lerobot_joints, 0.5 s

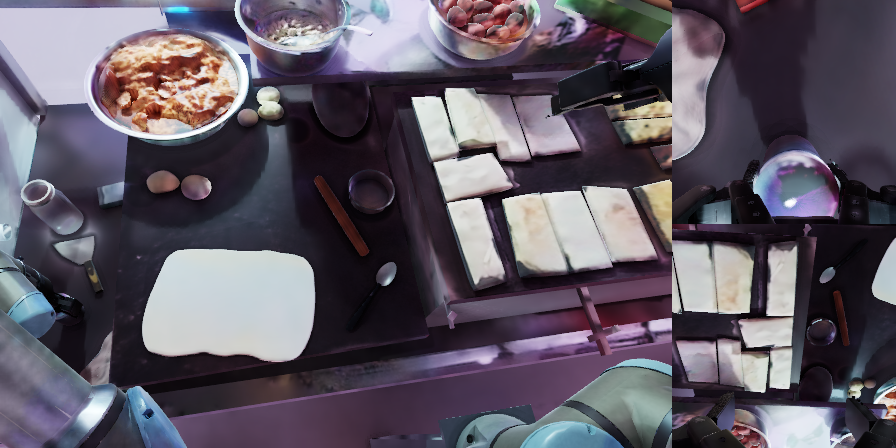R joints -70 -54 -113 -77 81 17, 376 -362 713, 45 1 -89, -2 100 0, 88. L joints -49 -143 -127 -1 89 61, 427 495 68, 1 0 -100, 34 94 0, 57. Camera 89 2 1056, 43 -14 -89, -15 -99 8
{"right_j1.pos": -70.3, "right_j2.pos": -53.9, "right_j3.pos": -113.0, "right_j4.pos": -77.4, "right_j5.pos": 81.2, "right_j6.pos": 17.0, "right_grip.pos": 100, "left_j1.pos": -49.2, "left_j2.pos": -143.5, "left_j3.pos": -126.5, "left_j4.pos": -0.5, "left_j5.pos": 89.5, "left_j6.pos": 61.2, "left_grip.pos": 65}

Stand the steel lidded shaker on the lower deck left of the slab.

{"right_j1.pos": -70.3, "right_j2.pos": -53.9, "right_j3.pos": -113.0, "right_j4.pos": -77.4, "right_j5.pos": 81.2, "right_j6.pos": 17.0, "right_grip.pos": 100, "left_j1.pos": -49.2, "left_j2.pos": -146.2, "left_j3.pos": -125.6, "left_j4.pos": 1.1, "left_j5.pos": 89.5, "left_j6.pos": 61.3, "left_grip.pos": 82}
